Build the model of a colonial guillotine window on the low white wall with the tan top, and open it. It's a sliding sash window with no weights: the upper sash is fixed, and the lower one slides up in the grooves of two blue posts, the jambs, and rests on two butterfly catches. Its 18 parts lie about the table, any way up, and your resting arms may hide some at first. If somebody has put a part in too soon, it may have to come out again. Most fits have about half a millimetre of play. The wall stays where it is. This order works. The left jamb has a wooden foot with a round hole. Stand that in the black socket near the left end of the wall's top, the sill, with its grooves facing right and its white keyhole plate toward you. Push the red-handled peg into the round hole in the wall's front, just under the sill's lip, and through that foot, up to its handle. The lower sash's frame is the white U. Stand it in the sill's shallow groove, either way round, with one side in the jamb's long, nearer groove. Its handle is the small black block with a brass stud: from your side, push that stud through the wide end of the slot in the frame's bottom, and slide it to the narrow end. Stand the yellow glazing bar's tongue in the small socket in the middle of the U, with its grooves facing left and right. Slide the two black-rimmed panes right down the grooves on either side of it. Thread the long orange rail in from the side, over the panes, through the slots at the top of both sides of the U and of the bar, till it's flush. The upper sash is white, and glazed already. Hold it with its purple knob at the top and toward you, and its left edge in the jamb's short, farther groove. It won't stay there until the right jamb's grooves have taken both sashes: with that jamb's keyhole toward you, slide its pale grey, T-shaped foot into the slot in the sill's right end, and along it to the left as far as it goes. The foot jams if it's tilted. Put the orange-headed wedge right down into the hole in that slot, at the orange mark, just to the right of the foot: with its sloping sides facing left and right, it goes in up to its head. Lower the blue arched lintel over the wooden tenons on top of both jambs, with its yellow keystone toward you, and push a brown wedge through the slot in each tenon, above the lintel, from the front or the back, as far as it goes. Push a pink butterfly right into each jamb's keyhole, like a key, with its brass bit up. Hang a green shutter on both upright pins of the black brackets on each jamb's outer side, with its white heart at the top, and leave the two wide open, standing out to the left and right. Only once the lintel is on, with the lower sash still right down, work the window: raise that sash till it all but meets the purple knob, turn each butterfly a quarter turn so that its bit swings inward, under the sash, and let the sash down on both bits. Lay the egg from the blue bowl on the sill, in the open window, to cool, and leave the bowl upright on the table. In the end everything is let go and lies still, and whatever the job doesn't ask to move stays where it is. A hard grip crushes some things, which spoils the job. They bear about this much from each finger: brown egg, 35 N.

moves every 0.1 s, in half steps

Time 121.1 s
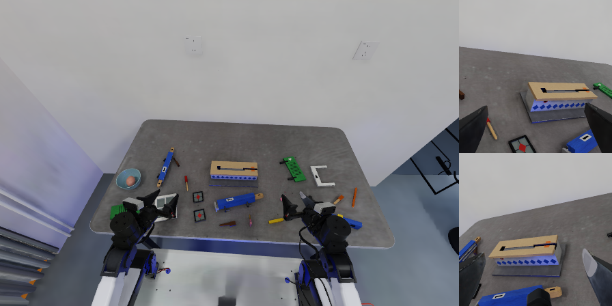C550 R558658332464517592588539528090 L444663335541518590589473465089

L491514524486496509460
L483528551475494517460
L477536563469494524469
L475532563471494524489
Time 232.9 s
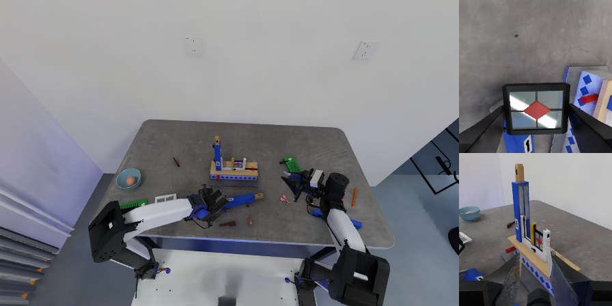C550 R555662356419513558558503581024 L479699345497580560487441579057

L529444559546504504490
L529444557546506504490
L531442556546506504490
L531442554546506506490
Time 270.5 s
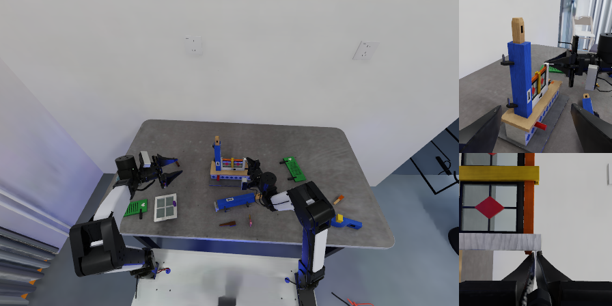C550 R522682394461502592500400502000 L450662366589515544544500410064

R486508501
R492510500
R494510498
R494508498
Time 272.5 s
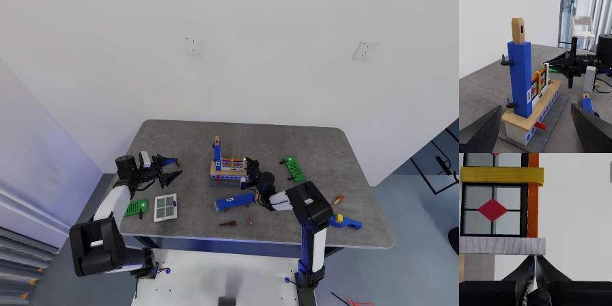C550 R522683394463502593500400503000 L450662366589515544544500410064

R514500495498498502500 L517516485493504512480
R534500492496498504500 L535532472485508525480
R543490480491502519500 L544546458480510531489
R551474471488512533500 L542552454478512535500
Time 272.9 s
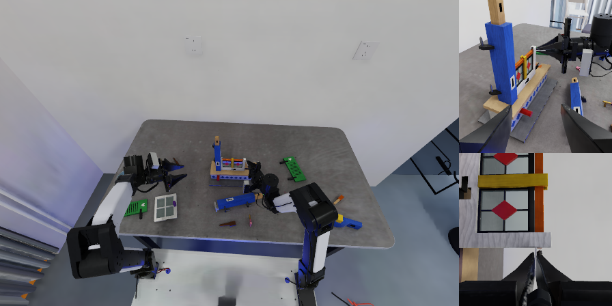C550 R523684389456506590504400509000 L457667361588531537539497408045

R554466469484518541500 L540548452480512535500
R557468471482520543500 L538548452480512535500
R557472471482520543500 L538546454480512535500
R557472471482520543500 L538544456480512535500
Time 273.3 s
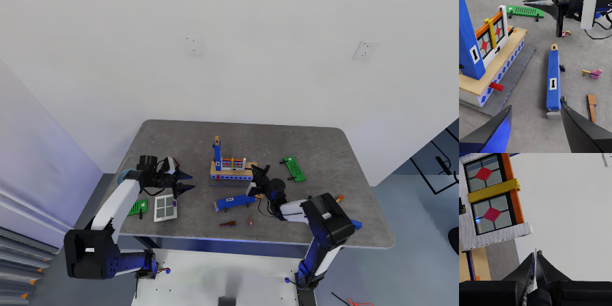C550 R527680380457507590528406521000 L465675352581554523532492406045

R557472471482522543500 L536544456480512535500
R557472473482522543500 L536544456480510535500
R557474471482522541500 L536544456480510535500
R557472471482522541500 L534542456480510533500
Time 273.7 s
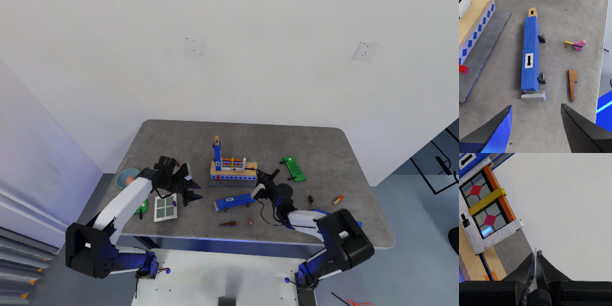C550 R532676372457508590550419531000 L473683343568573509526487404045

R557474471482522541500 L534542458480508533500
R559476471482522541500 L534542456480508535500
R557476471480522541500 L534540458480508535500
R554474469480522541500 L534540458478508535500
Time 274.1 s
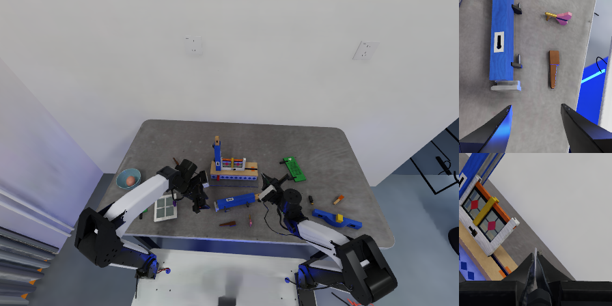C550 R537672365459510591567436537000 L479689336553585496522482404045

R554476469480522541500 L534538468480508535500
R554478467482522541500 L535538476480510535500
R551480471482520537500 L533534510482508533500
R549480473484520535500 L530530538484508529500
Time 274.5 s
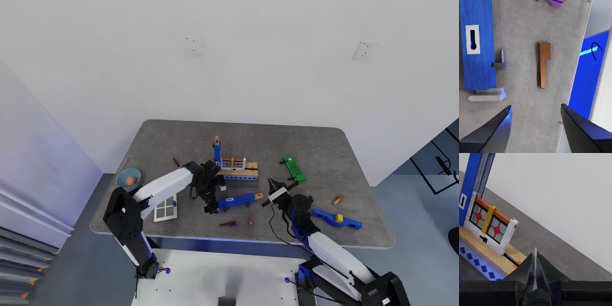C550 R542668356460512591583462541000 L488697335530593481521474406045

R543484482487518527500 L518524541487506523500
R545482480488518529500 L514520537489508519500
R549478471486520535500 L514516543489508519500
R550476465482520539500 L515518547489508519500
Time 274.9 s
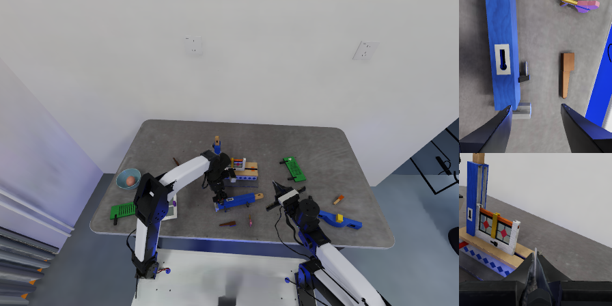C550 R546665349460514591589483542000 L494700345519595474521471407045

R550478465480520539500 L510520544489508519500
R548478465480520539500 L508520538487508517500
R548474465482520539500 L506520534487506517500
R548476467484518535500 L497514514491504513500
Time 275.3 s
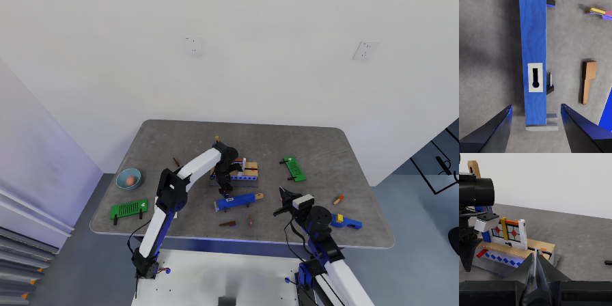C550 R550663341460516590592507540000 L497703354511595470520468407045

R545478474488518531500 L490508497494504508500
R537482480489516525500 L492502494
R532484490497516514500 L496502496
R530482494499516512500 L496502496
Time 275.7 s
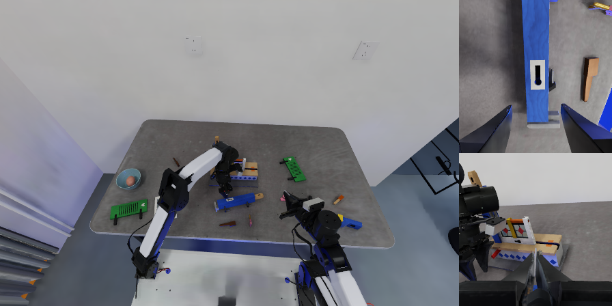C550 R553661336458519589589526536000 L496704354508595468521467408045

R532480494499518512500 L496502496
R532478492501518512500 L498504496
R532480492501516510500 L498504498
R532482494501516510500
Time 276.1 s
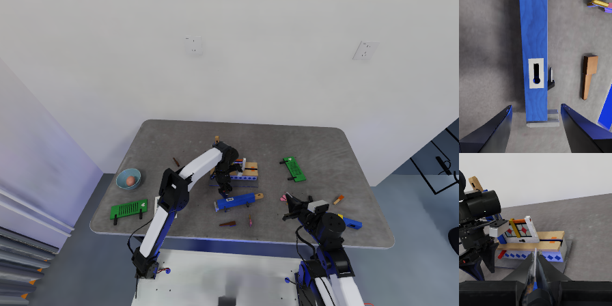C550 R554660333458519589588535534000 L496704354507594468520467408045

R530480494501516510500
R528482497500516506500
R526484501504516502500
R526486507506516500500
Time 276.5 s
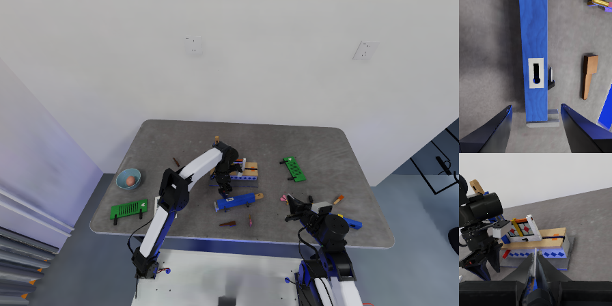C550 R555659331458520589586540532000 L496704354507594467520467408045

R526486509506516500500
R524486509506516498500
R524486509508514498500
R520486507506512498500
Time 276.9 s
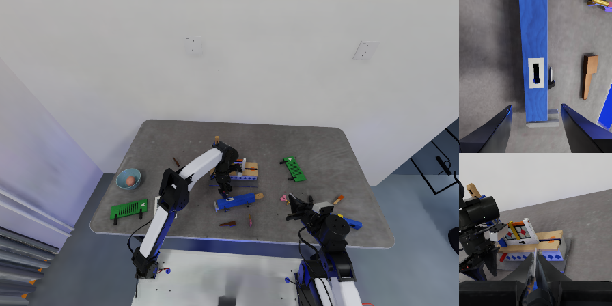C550 R557659332461519590587539530000 L496704354507594467520467408045

R512490503504508500500
R506496502
R504498502
hold
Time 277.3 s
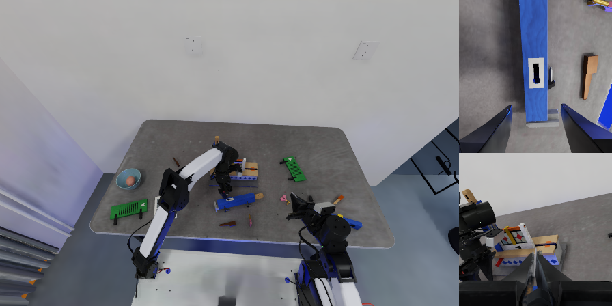C550 R558658332463517591588539528000 L496704354507594467520467408045

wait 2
L502512496
L501526490
L505532488
L508526492
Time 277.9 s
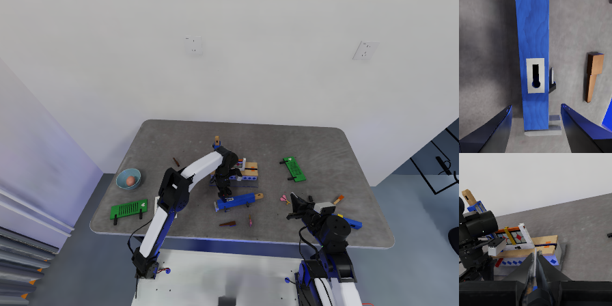C550 R558658332464517592588538528000 L495710351505594466520465408045

L508514498
L506510500
L506510498
L506510496
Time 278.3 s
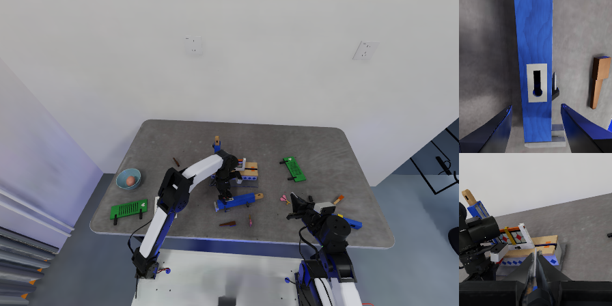C550 R558658332464517592588539528000 L496714350506594466520466408045

L506510498
L506508498
L506508498
L506506498
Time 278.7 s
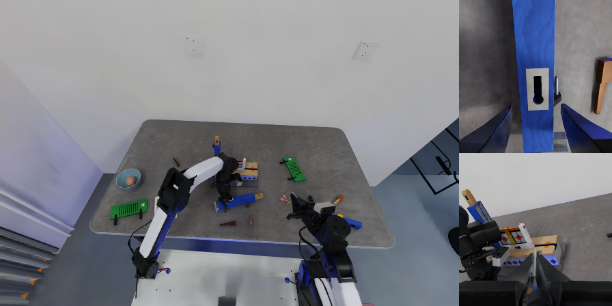C550 R558658332464517592588539528000 L496716349506594466520466408045

L506500500
L506496502
L504494502502496498460
L504494502502496498460
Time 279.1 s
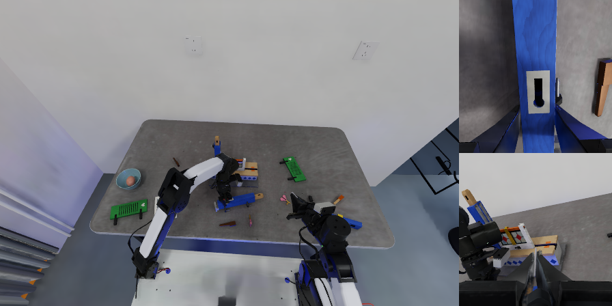C550 R558658332464517592588539528000 L496717349506594467520466408028

L504494502500498498470
L504494502500498498475
L504494500500498498475
L502496500500498500475
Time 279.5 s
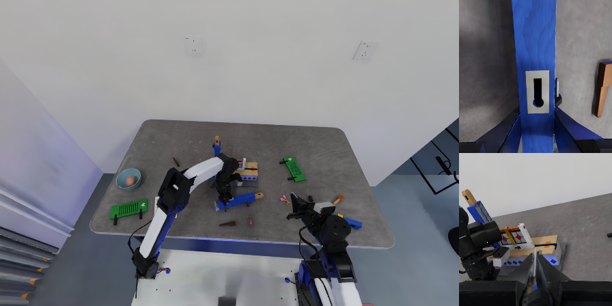C550 R558658332464517592588539528000 L496717349506594467521466408026

hold
hold
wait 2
L502476498
L502454498
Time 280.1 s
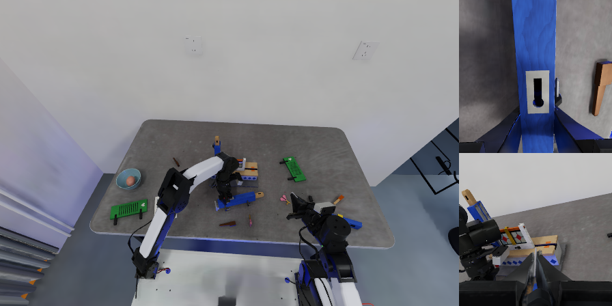C550 R558658332464517592588539528000 L496714350507594467521467408026

L510446493510492491490
L520450491519484485490
L530456492525478479490
L536462498529476476490
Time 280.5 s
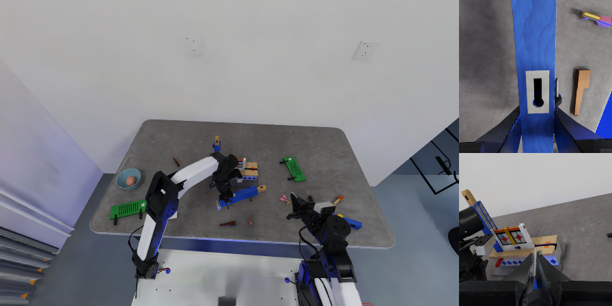C550 R558658332464517592588539528000 L499704347517596480527476407026

L538466504529476474490
L541466514531474474490
L544470528531472474490
L546470540531472474490
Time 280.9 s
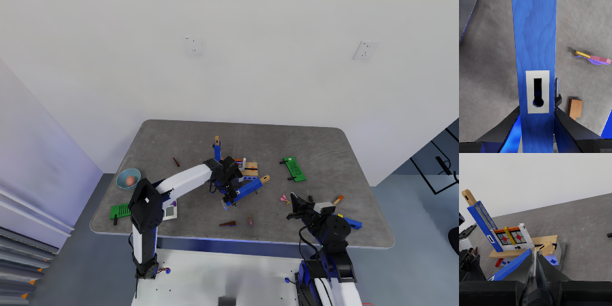C550 R558658332464517592588539528000 L505698348533594500539486409026

L549472547531470474490
L549470551531470474490
L551468553531470474490
L551464553533470474490
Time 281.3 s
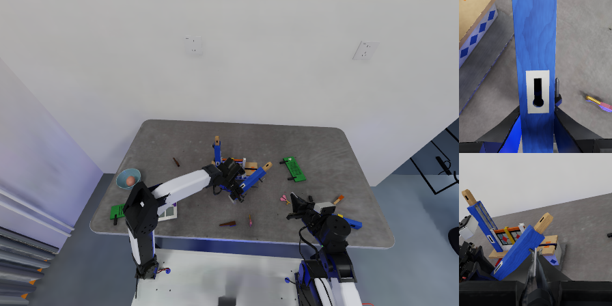C550 R558658332464517592588539528000 L513695354544588521552494415026

L549462553533470472490
L549460555533468472490
L549458555532468470490
L549458555532468470490
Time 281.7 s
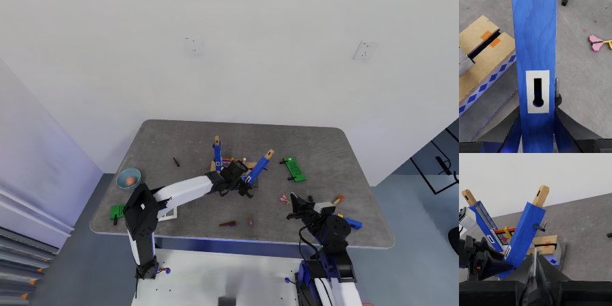C550 R558658332464517592588539528000 L522690361551575542565499424026

L547460554532468470490
L545458554533466472490
L545456554532466470490
L543452554532466470490
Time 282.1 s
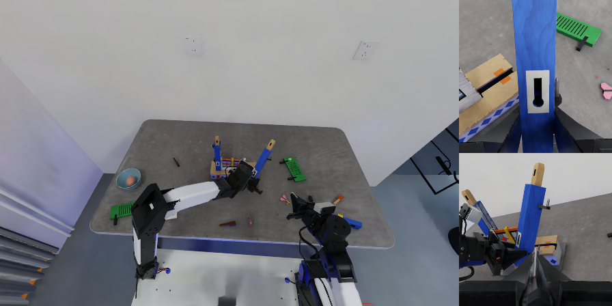C550 R558658332464517592588539528000 L529687367551562559575501434026

L543448554534466468490
L541446554534466468490
L539448552532466468490
L537450548532466468490
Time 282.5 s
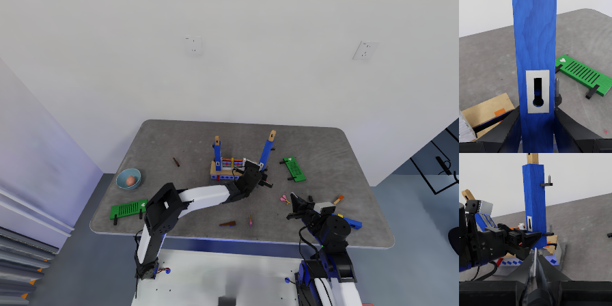C550 R558658332464517592588539528000 L539681376547540579586499450026

L533458546533464472490
L531468546533464474490
L522498545533462482490
L518524543532460490490
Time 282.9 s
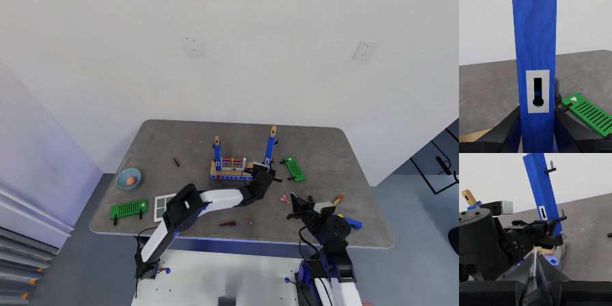C550 R558658332464517592588539528000 L546680383533520592594496467026

L508538536528462497490
L499536528522466499490
L497524522520472499490
L495514516516478497490
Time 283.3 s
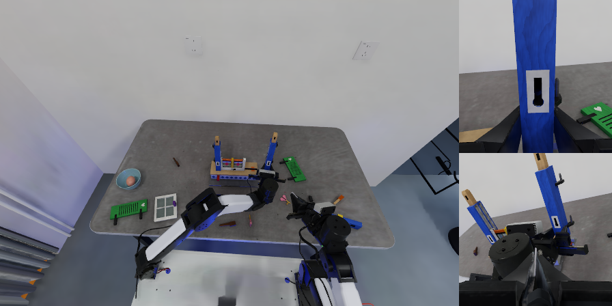C550 R558658332464517592588539528000 L548689388518509598598502482026

L489512511512482497490
L484512509510486497490
L482510507508486498490
L484510507506488498490
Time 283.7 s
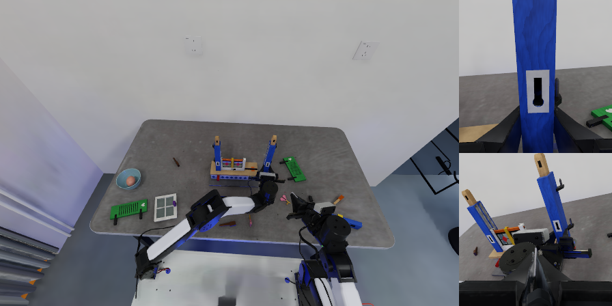C550 R558658332464517592588539528000 L548692389512504599599503488026

L484510507506488498490
L484510507506488498490
L482512507506488498490
L484510507506490496490
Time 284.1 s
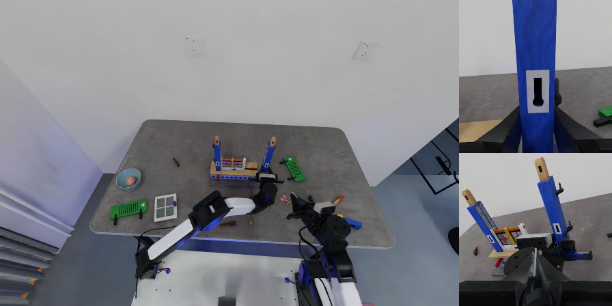C550 R558658332464517592588539528000 L547694390508502600600504492026

L486504505504492496490
L488500503504494496490
L490496503502494496490
L490498503502494496490
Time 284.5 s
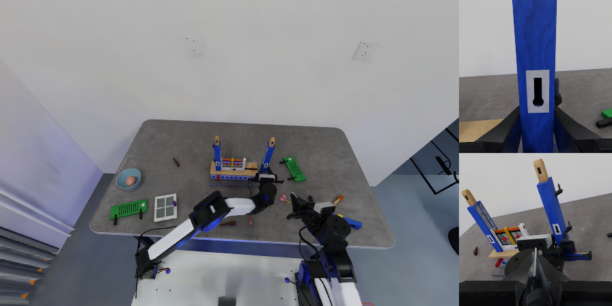C550 R558658332464517592588539528000 L546695390507501600600504493026

L492500502502494498490
L490500503502494496490
L492500500
L496502500
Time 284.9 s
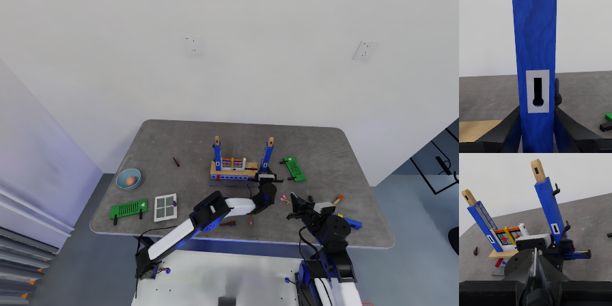C550 R558658332464517592588539528000 L545694391504500600600503496026

hold
hold
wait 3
L498500504
L496504506
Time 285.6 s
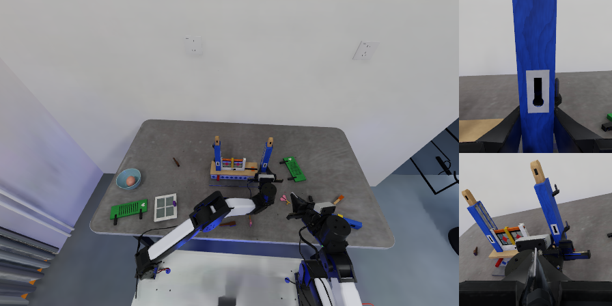C550 R558658332464517592588539528000 L544695391504500600600503496026

L496504504
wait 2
L504502498
L504502498
L504502498
hold
L500504498
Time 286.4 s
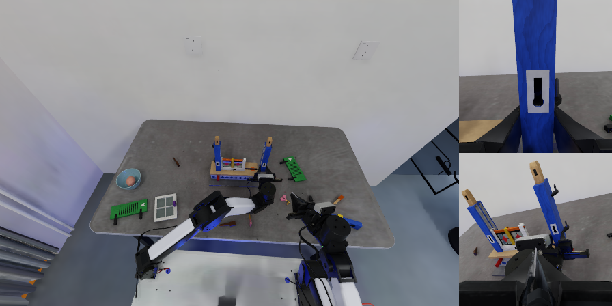C550 R558658332464517592588539528000 L544695391504500600600503496026

L498504498
hold
hold
L500496500
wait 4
L500496500
L500494500
L500494500
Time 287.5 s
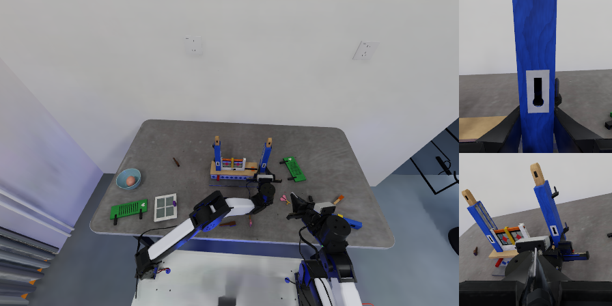C550 R558658332464517592588539528000 L544696391504500600600503496026

L500496500
L496498500
L494498500
L494498500
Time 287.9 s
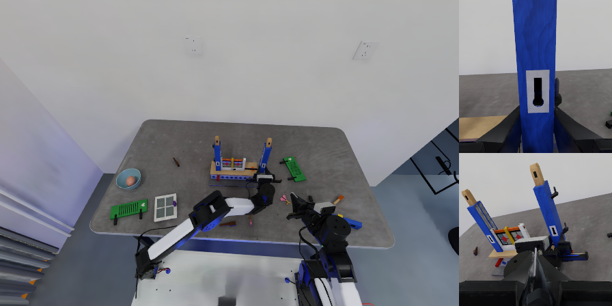C550 R558658332464517592588539528000 L543696391504501600600503496026

L494496502
L492498502
L492500504
L492500504
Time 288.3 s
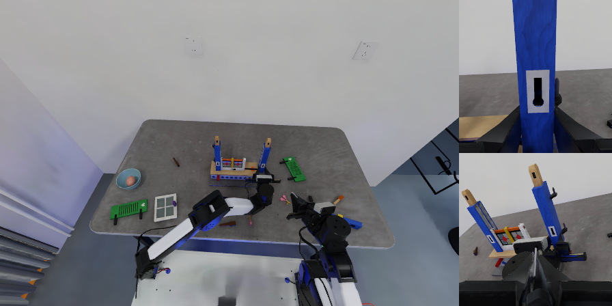C550 R558658332464517592588539528000 L542696391504501600600503496026

L492500502
L492500502
L492496502
L492496502
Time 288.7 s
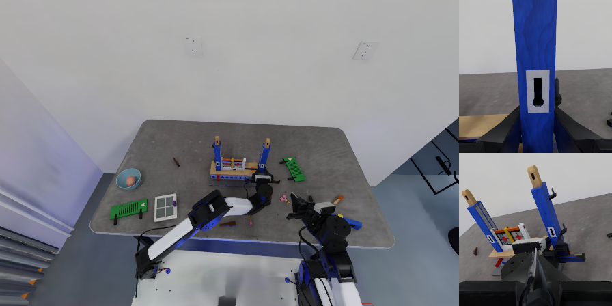C550 R558658332464517592588539528000 L542696391505501600600503495026

L492496502
L492498502
L494498502
L494498502
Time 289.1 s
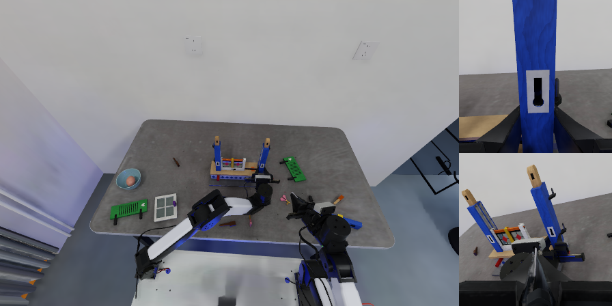C550 R558658332464517592588539528000 L542696391505500600600503495026

L494498502
L496498502
hold
hold
hold
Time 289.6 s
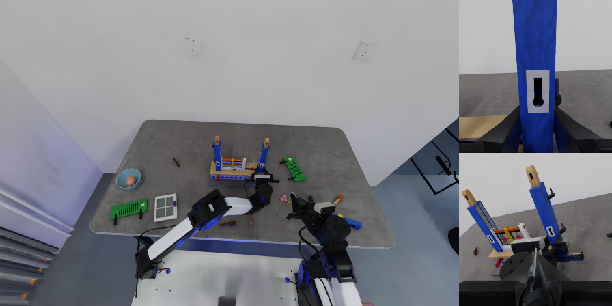C550 R558658332464517592588539528000 L541696391504500600600503496026

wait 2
L494500500
L488500501498500502490
L484500501
L480500501
